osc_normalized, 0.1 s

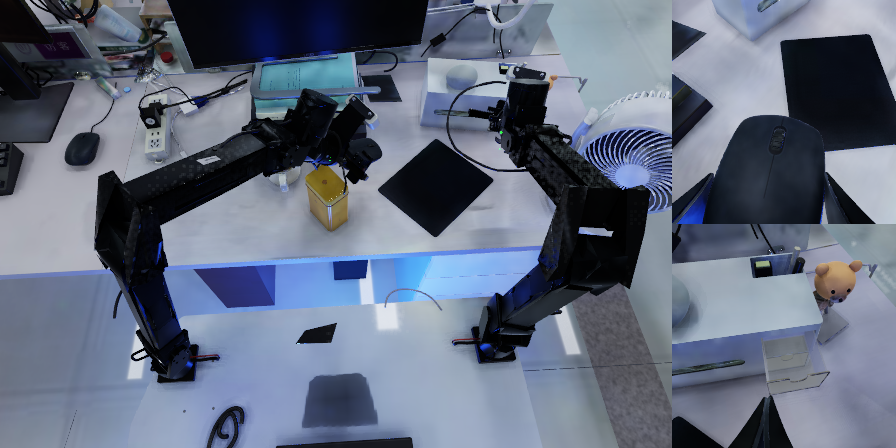R 443 -395 152, 77 -30 -56, -36 -93 1, 0. L 358 -66 158, 41 -60 -69, -82 -57 0, 63. Camera -157 -8 826, 47 -1 -88, -6 -100 -2

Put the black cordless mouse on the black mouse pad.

[0.000, 0.000, 0.000, 0.000, 0.000, 0.000, 1.00, 0.002, -0.001, -0.002, 0.001, -0.004, 0.004, -0.07]
